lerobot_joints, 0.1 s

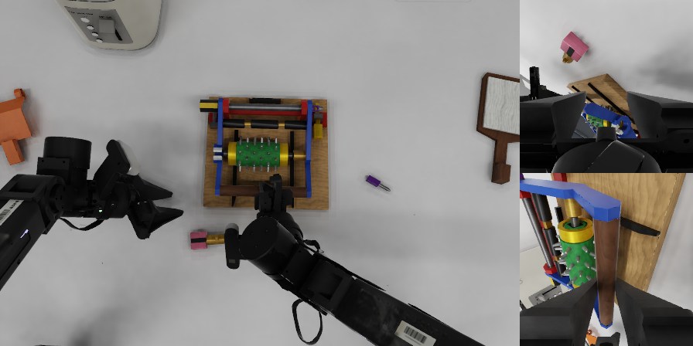R joints 57 95 50 -1 28 -52, 299 -3 57, 73 26 -64, -66 0 -75, 19. L joints -2 93 49 -36 50 35, 276 157 49, 8 -77 -63, 69 50 -52, 49. Camera 160 5 759, 24 0 -97, 2 -100 0
{"right_j1.pos": 56.6, "right_j2.pos": 95.2, "right_j3.pos": 50.2, "right_j4.pos": -0.6, "right_j5.pos": 28.4, "right_j6.pos": -51.9, "right_grip.pos": 22, "left_j1.pos": -2.3, "left_j2.pos": 92.8, "left_j3.pos": 48.8, "left_j4.pos": -35.9, "left_j5.pos": 50.3, "left_j6.pos": 35.3, "left_grip.pos": 55}

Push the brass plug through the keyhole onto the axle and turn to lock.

{"right_j1.pos": 56.6, "right_j2.pos": 95.2, "right_j3.pos": 50.2, "right_j4.pos": -0.6, "right_j5.pos": 28.4, "right_j6.pos": -52.0, "right_grip.pos": 0, "left_j1.pos": -1.6, "left_j2.pos": 90.9, "left_j3.pos": 44.6, "left_j4.pos": -33.7, "left_j5.pos": 53.8, "left_j6.pos": 47.7, "left_grip.pos": 57}
